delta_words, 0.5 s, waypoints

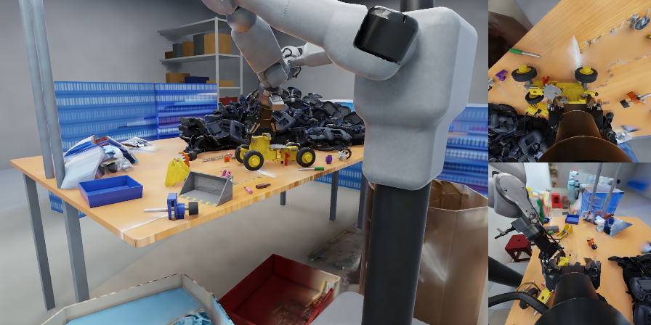R 48 81 1235, -48 70 -53, -74 0 67, 87. L 59 201 1185, -12 86 49, -96 3 -28, 78. Camera 295, 0 23 97, 100 0 0

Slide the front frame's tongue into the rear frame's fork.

R right 0 open 1 L right 10 away 3 tipaway 0 close 41
